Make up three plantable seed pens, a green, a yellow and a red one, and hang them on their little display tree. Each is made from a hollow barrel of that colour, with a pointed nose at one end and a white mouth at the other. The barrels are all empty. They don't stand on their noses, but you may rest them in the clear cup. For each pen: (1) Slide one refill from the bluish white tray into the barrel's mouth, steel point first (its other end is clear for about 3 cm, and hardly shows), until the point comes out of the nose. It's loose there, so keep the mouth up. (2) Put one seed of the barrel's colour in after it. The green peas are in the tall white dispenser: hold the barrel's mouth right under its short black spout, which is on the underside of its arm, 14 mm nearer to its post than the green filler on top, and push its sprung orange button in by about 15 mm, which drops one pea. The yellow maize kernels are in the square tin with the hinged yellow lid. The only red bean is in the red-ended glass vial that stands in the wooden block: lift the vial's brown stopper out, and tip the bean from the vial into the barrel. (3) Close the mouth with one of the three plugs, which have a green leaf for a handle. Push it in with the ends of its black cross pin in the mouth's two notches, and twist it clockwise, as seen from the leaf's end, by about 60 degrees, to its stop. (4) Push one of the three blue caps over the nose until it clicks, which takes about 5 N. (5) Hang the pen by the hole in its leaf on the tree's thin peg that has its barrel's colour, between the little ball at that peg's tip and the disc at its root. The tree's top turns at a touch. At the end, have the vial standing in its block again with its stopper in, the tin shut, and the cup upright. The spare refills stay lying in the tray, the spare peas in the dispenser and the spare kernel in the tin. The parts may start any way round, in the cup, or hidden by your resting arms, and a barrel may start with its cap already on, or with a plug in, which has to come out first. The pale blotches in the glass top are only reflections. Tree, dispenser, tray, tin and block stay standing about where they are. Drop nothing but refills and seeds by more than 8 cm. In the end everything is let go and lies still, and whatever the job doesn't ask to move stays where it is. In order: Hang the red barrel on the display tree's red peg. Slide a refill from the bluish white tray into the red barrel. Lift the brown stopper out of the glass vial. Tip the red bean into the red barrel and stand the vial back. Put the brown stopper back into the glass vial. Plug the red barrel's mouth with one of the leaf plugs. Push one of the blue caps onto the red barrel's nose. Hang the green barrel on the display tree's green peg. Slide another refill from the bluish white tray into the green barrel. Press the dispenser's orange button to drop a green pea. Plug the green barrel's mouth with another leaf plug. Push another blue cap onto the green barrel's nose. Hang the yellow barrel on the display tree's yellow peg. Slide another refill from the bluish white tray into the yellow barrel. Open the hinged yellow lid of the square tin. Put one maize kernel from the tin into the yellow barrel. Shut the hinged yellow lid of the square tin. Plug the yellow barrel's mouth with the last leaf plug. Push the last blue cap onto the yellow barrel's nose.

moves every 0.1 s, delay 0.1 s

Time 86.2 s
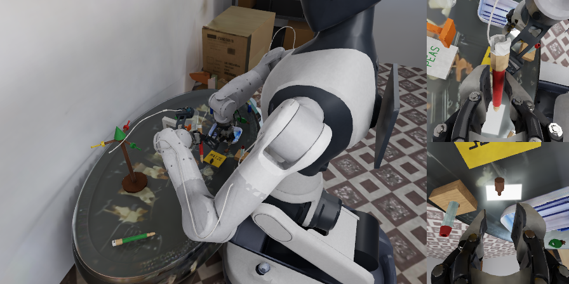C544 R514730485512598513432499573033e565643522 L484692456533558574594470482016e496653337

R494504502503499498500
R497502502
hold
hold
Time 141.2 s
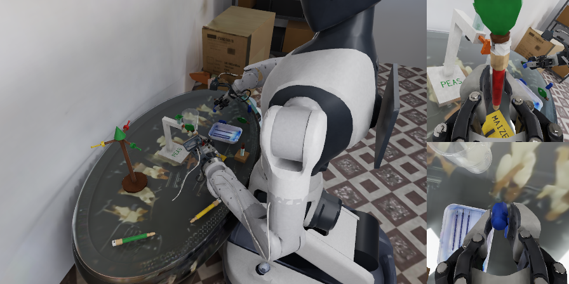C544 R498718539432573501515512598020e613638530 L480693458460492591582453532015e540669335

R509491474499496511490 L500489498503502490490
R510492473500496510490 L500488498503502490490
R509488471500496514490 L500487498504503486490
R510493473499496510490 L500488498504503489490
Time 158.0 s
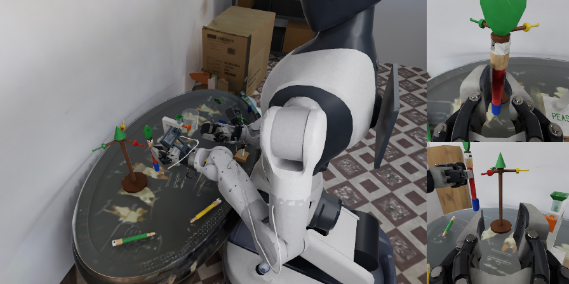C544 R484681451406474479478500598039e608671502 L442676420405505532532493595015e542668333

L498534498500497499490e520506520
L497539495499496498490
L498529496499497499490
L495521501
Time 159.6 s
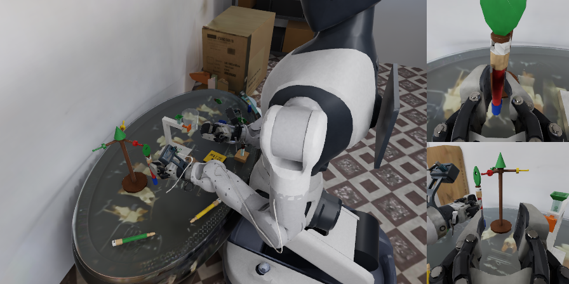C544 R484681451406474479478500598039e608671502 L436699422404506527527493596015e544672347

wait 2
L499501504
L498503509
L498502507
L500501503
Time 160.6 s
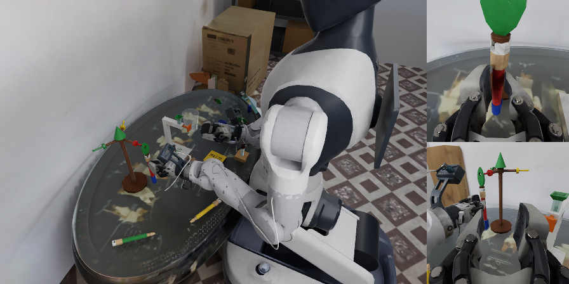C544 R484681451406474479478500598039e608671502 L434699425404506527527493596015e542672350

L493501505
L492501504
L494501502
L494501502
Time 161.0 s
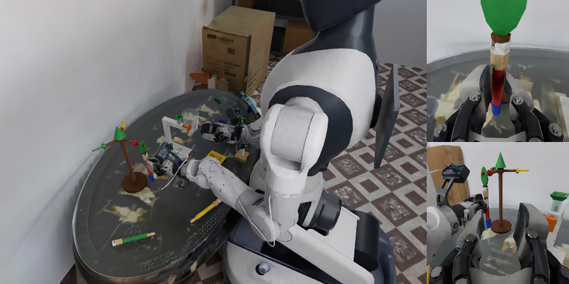C544 R484681451406474479478500598039e608671502 L431699427404506527527493596015e540672351

L494501502
L493501502
L495501501
L498501501
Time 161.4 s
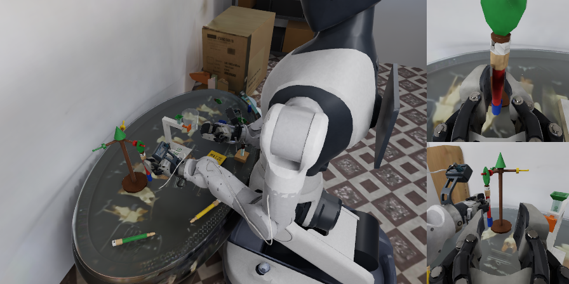C544 R484681451406474479478500598039e608671502 L429700427404506527527493596015e538672353

L499500500
hold
hold
L500500500500500500526
L500500500500500500526
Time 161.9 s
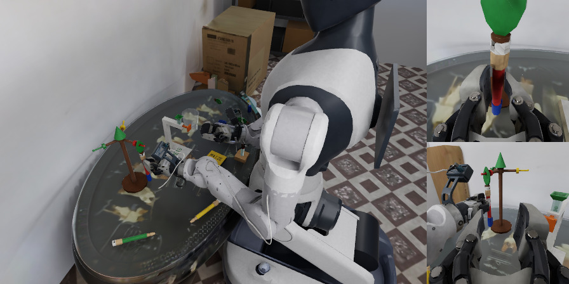C544 R484681451406474479478500598039e608671502 L429700427404506527527493596017e538672353

L500500500500500500521
L500500500500500500505
hold
hold
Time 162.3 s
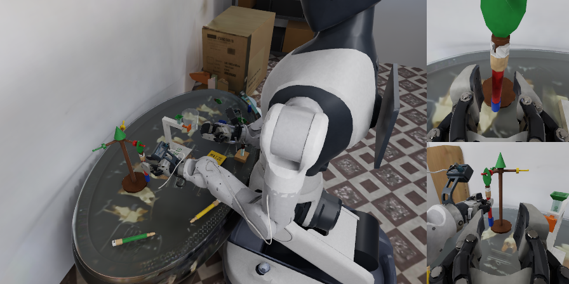C544 R484681451406474479478500598039e608671502 L429700427404506527527493596039e538672353

hold
hold
hold
hold
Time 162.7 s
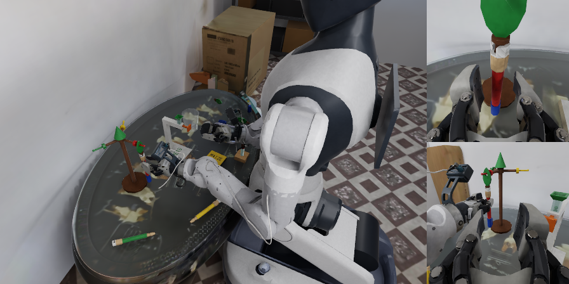C544 R484681451406474479478500598039e608671502 L429700427404506527527493596039e538672353

hold
hold
hold
hold
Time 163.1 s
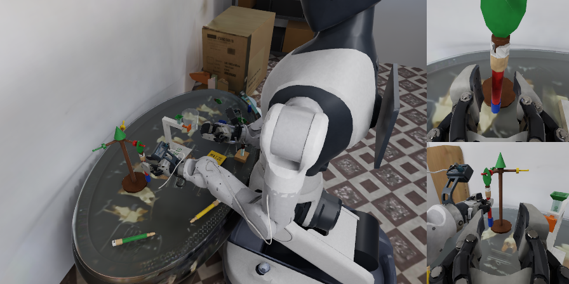C544 R484681451406474479478500598039e608671502 L429700427404506527527493596039e538672353

hold
hold
hold
hold
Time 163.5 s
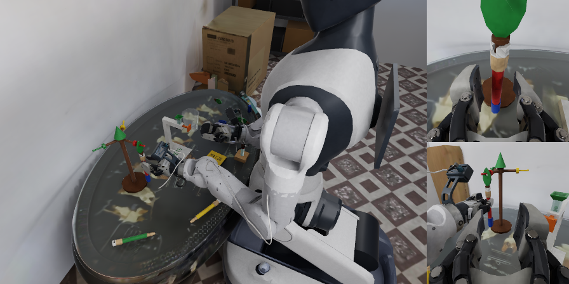C544 R484681451406474479478500598039e608671502 L429700427404506527527493596039e538672353

hold
hold
hold
hold
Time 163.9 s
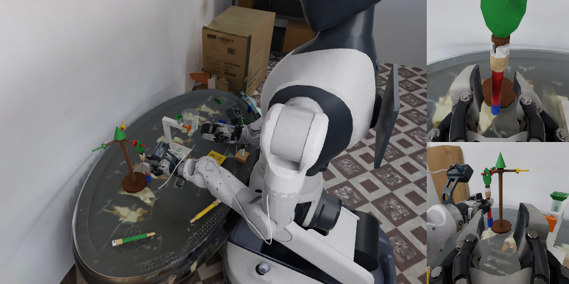C544 R484681451406474479478500598039e608671502 L429700427404506527527493596039e538672353

hold
hold
hold
hold
hold
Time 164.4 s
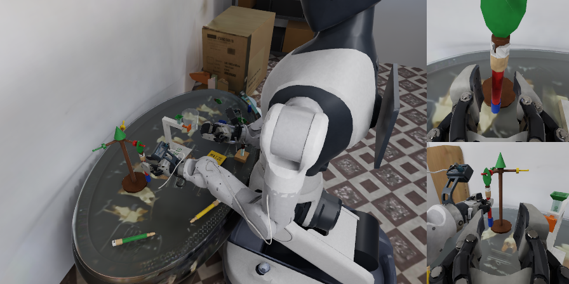C544 R484681451406474479478500598039e608671502 L429700427404506527527493596039e538672353

hold
hold
hold
hold
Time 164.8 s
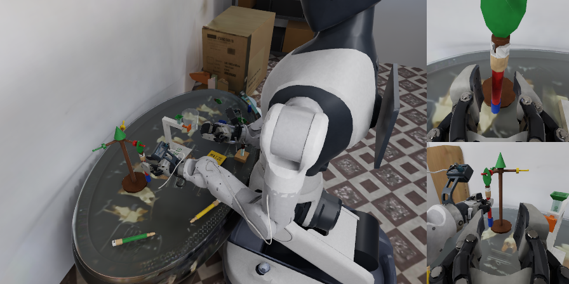C544 R484681451406474479478500598039e608671502 L429700427404506527527493596039e538672353

hold
hold
hold
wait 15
R502504504506499498472 L514499495
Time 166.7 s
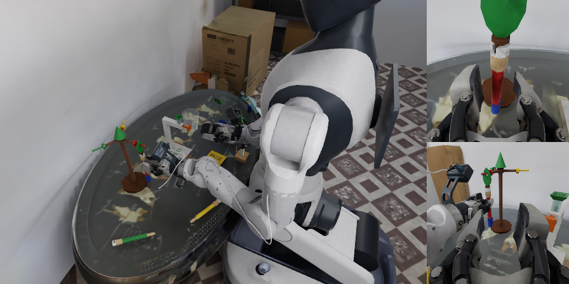C544 R484681451406474479478500598039e608671503 L429700427404506527527493596039e539672352

R504507509512498497472 L528499490500500499500
R505507512513497497482 L535500488
R506508513515496496500 L522500484500499492500
R507510514518495495500 L509499478500498487500
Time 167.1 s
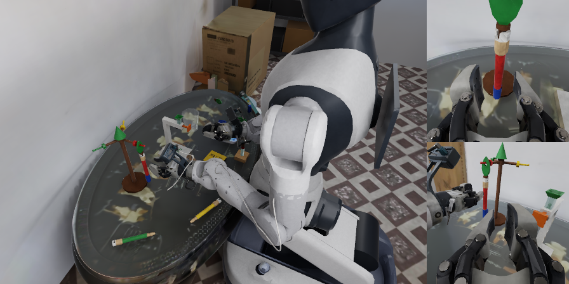C544 R485685454406482472475486596013e610667508 L438700423404509527526492596039e544672347

R507510516519495496500 L496494474500497485500
R507509516519494496500 L490496472500496483500
R508510515519493495500 L487496473500496483500e497498491
R507509516519493495500 L486498473500496483500e495499495
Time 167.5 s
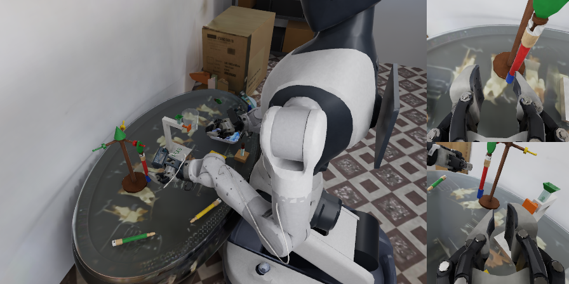C544 R488690460408497462465463586013e611659517 L437700414408532523519487597039e544670340

R507510516518493496500 L486501471500495482500
R507510516518493496500 L485501471499495483500
R507510516519492495500 L484501472499494484500
R506509516519492496500 L484504473499494483500e481501504
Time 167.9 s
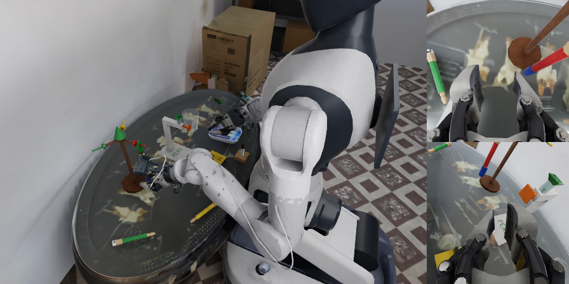C544 R491695466412515454454445570013e612651523 L433703403419556517509483598039e540669337

R506509516518492496500e503487508 L484507473499495483500e481501507
R507510515517491495500 L484509472500494483500
R506508517517491496500 L484512471499494483500
R505508518518491497500 L483513470498494483500
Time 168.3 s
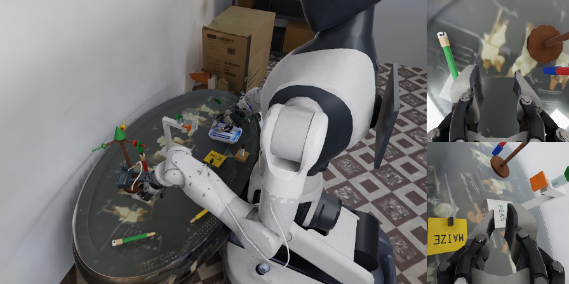C544 R495700472421533449442434547013e613645527 L428707392436576511497483599039e531669338

R505509518518491496500 L484516471498493482500
R506510517517490495500 L484517471498493482500e469493508
R506509517516490496500 L485520472498494483500e468492509
R505509518516490496500 L485521471498493483500
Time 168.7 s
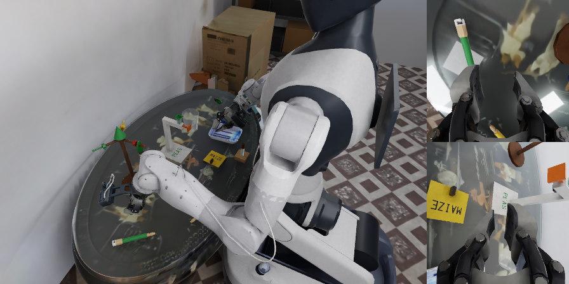C544 R497704478431550448433429521013e612641529 L423714381457590505486488598039e518666340

R503505511510494497500 L490513481498496489500
R502504511509494498500 L490513483498496490500
R506509513513491496500 L491521480498495486500
R503506511510493497500 L492517482498496489500
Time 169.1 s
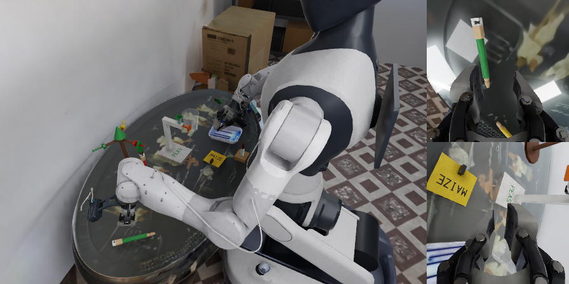C544 R499707483439562450428430500013e610640530 L419722373474597501477493597039e508662342

R502504509509493498500 L493519486499497491500e477486503
R505508511511491496500 L494528487499497490500e475484507
R503506511509493497500 L495524484497497492500
R503506511510492497500 L499510493499498496500
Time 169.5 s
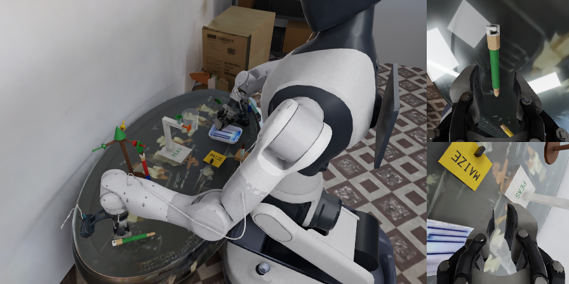C544 R501710487448572454426435482013e607639531 L416731367488599498472498596039e499657345

R506510513513489495500
R506510516514487495500
R505509516514487495500
R505510517514487495500
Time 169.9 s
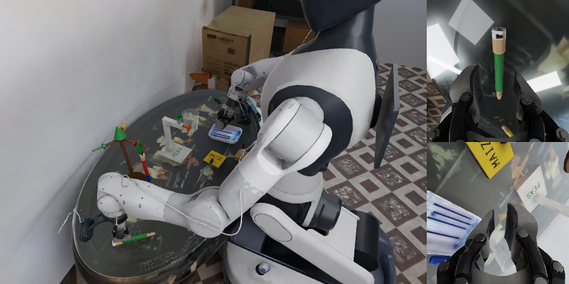C544 R504714493460583461427446458013e603638532 L416732366490599498471499596039e497656346

R505510516513486495500 Le497496494
R506511517513486494500 Le496495493
R506510516513486494500 L499500496
R506510516513486494500
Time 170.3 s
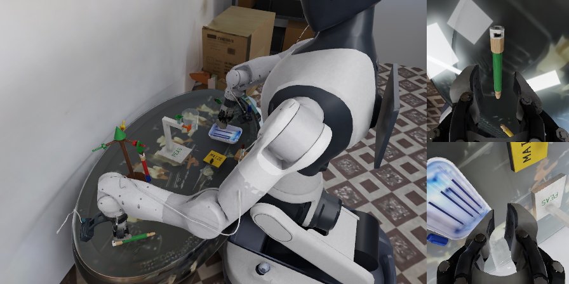C544 R507719500474592471435461435013e597637533 L416732367490599499471499596039e496655344

R507511517512486494500
R507511517512485494500
R507511517512485494500e479484504
R506511516511485494500e477482504 Le497496494
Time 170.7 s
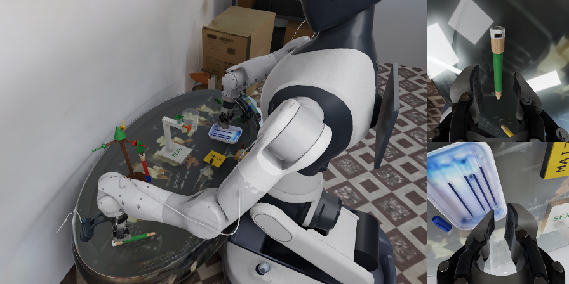C544 R510723506487598484448480417013e590635533 L416732367490599498471499596039e496655344

R506510518511486494500 Le496495494
R505506513507491495500 L499500497
R503507507504494497500
R501508506503496499500e488490501
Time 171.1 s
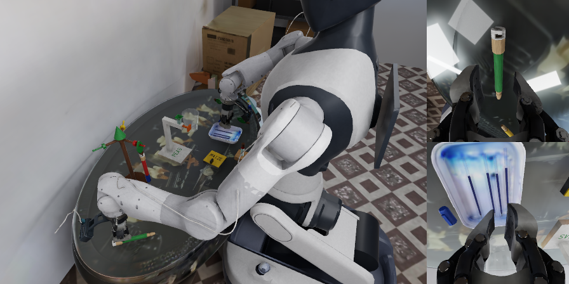C544 R512727511496600495461493408013e583630534 L416732366490599498471499596039e495654342

R502508504502497498500e487488501
R502506507503497498500
R501506505503497499500
R501507504502497499500 Le497496495
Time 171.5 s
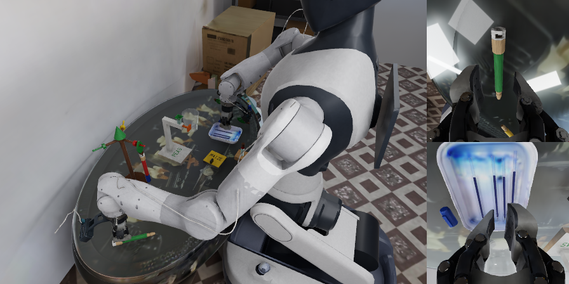C544 R513730513498600497465497406013e579627534 L416732366490599498471499596039e495654342

R501507503502497499500e488490499 Le497495494
R501505503e488487500 L500500498
R501501504 L500500500
R500500503
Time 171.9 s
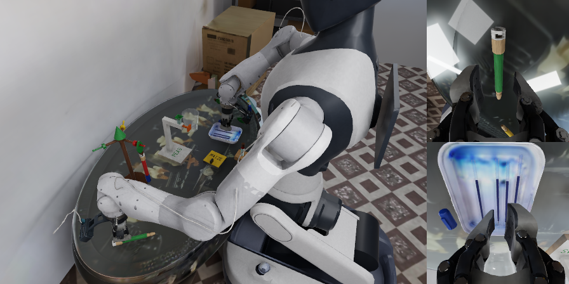C544 R513732513499600499468499405013e576625534 L416732366490599498471499596039e494653341

hold
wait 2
R499509501 L501509500
R499516501 L502516499500501500500
R502518500 L504518500
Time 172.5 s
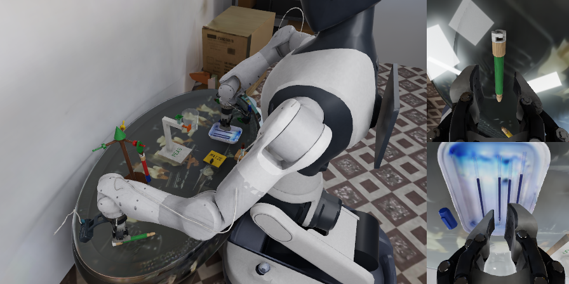C544 R512734514499600500469500405013e575625533 L416734366489599498471499596039e494653342

R502511499e488495498 L502510500
R501509499e486491498 L501508501
R500508504 L500508501
R501508504 L502509501500501500500
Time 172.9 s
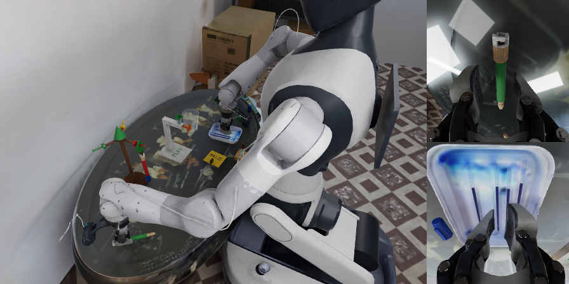C544 R513739514499600499468499405013e571625532 L416739366490599498472499596039e494654343

R501508501 L501507501
R501508499e491498497 L501507501
R501508499e490497497 L501508501
R500507503 L502508501
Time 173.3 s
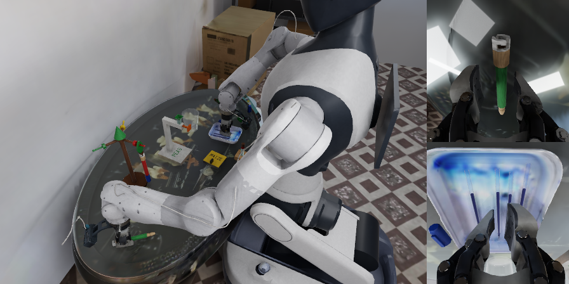C544 R513742513499600499468499405013e569625531 L417742365489599497473500596039e494654345

R500504503 L501504502
R501502500 L501501502500500499461
R501501499 L500500502500500500461
L501500501501500500473
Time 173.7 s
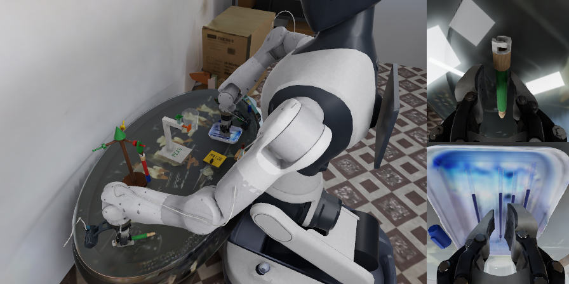C544 R512743514499600500468500405013e568625531 L417743366490599497473500596021e494654346

L501501501501500500485
L501501500500500500486
L501501500500500500486
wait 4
R500501500
R500502500
R500503500
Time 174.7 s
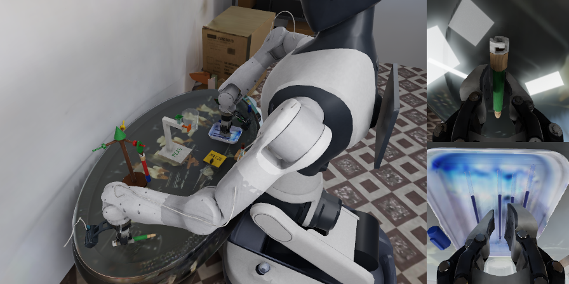C544 R513743514499600500468500405013e568625531 L417743366489599498473499596015e494654346

R500502500
R500500500
hold
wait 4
R500500500500500500487
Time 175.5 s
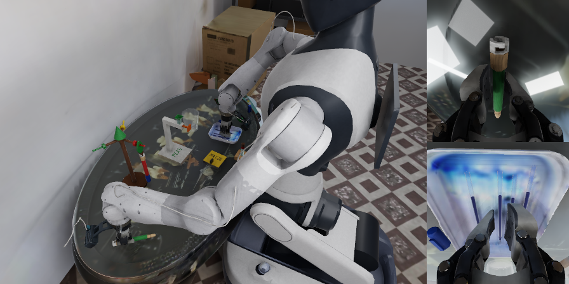C544 R512743514499600500468500405013e568626531 L417743366489599498473499596015e494654346

R500500500500499500487
R500500500500499500495
hold
hold
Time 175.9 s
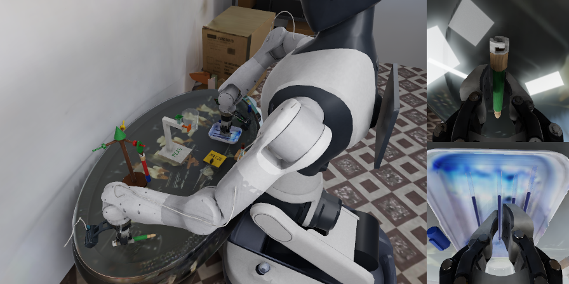C544 R512744514499600500469500405003e568625531 L417743366489599498473499596015e495654345

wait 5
R500477499499501500498 L502480502500501501490
R499455498 L503460504501502502490
R490452491494507502498 L505461514504507508490
R485462482490511502498 L512475522507510513490
R489480488493507501498 L513490516505507508490
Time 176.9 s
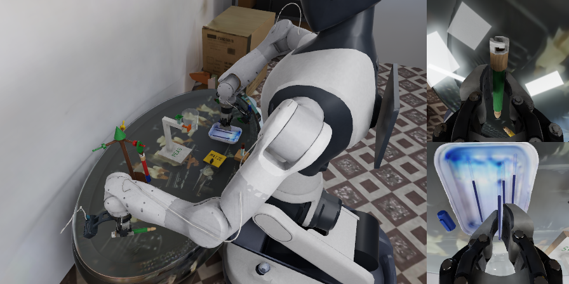C544 R512730511500600494463494407003e572619533 L419732370483598502479494598015e500655337

R488482486492508501498 L513490515505507508490
R488479480488513501498 L513485521507509512490
R483475477486515501498 L520485527509511514490
R484475476486514500498 L520485527508511515490
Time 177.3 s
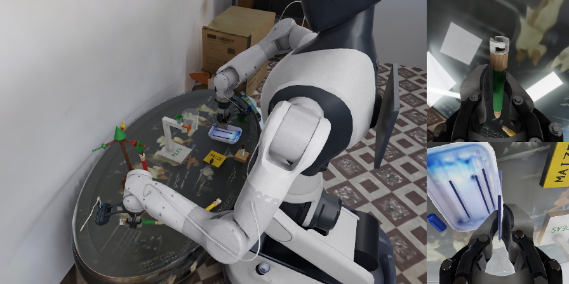C544 R508722504498598479450481416003e574618534 L425727378469594514492483598015e511659330

R484475477486514500498 L521485528508511514490
R484476478486514500498 L521485528508511514490
R484476479485514500498 L521485527508511515490
R484476479485514499498 L522485527507511515490
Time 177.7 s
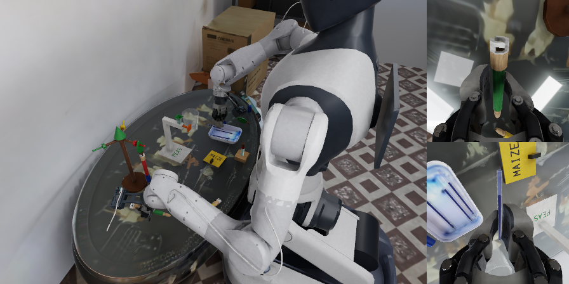C544 R502712493493592460434466433003e575619534 L432721389453583530513473596015e525662324

R485476479486514498498 L522485526507510515490
R485476478485513498498 L522485527507510515490
R485476478485513498498 L523487527507510515490
R485477480485513498498 L522487528507510515490
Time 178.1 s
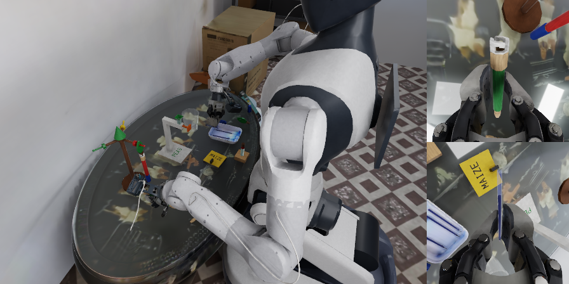C544 R497702483487581443422456455003e576622534 L440715400441567545533470589015e536662321

R485477479485513498498e500500500 L523487528506509515490
R486477479485513497498e499499500 L522487528506509515490
R487477479485511497498 L523487528506509515490
R486476477484510497498 L522487527506509516490
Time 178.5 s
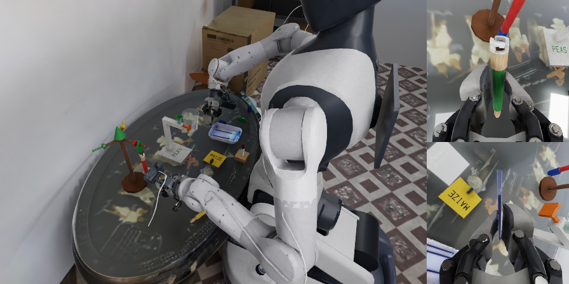C544 R491693474479567429414453481003e577623534 L448709411434548558551473581015e543661320

R486477477484511496498 L523488528506509516490
R486477477484511496498 L522489527506508516490
R487477476484510496498 L522488527506507516490
R487476476484509496498e496502498 L522488527506507516490
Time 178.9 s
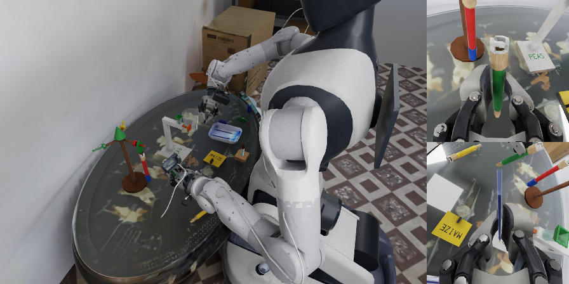C544 R485684465470551420410457506003e577626534 L456703422432525569566481573015e547661321

R487476476483509496498e495502498 L522488528506507516490
R487477476484509495498 L521487529506507516490e502508515
R488477476484508495498 L521487529506507517490e501509517
R488475475483508496498 L520487528506506517490
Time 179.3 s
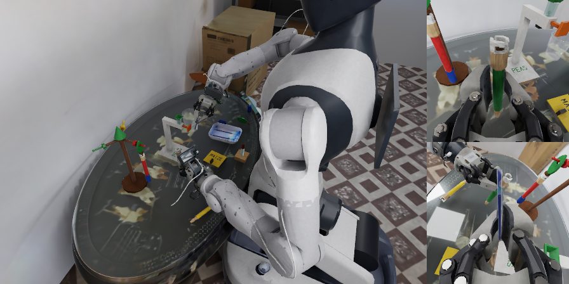C544 R480674455461533414410468528003e575628533 L465697432436503577576493564015e548664325

R487476475482508495498 L511493517503503509490
R489478476484507495498 L503498507
R493485484490504497498 L499499501
R495487487492503498498 L499499501
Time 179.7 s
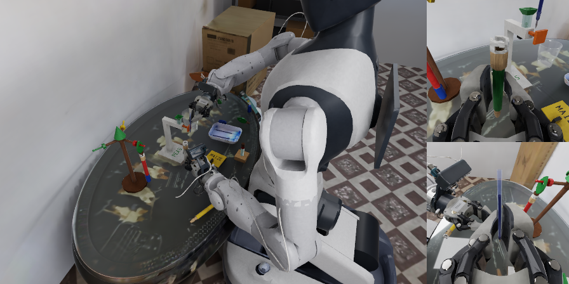C544 R475665446453517413412482544003e573631531 L469695438439493579579500561015e547666328

R493487488491503498498 L499498501
R494487487491503498498 L499498501
R495490490493503498498 L499498501
R497492492495501498498 L499498501
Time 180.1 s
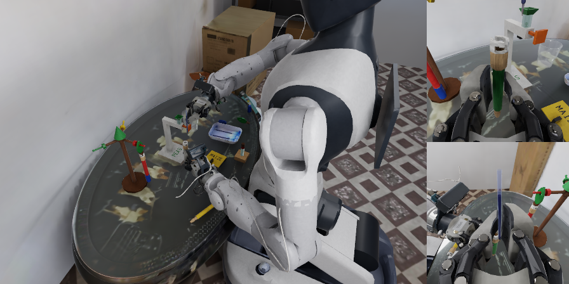C544 R472661442450508414414490550003e572633530 L469695438439493579579500561015e547666329

R497497493496501499498 L499498501
R497500495496502499498e499511496 L499498501
R497503496495502499498e500512495
R496503496495502499498
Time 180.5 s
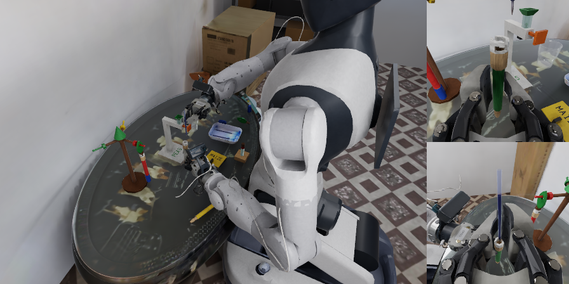C544 R471660439448504415415495552003e571635529 L469694438439493579579500561015e547666329

R496503495496502499498
R497502496497501499498
R498500499
hold
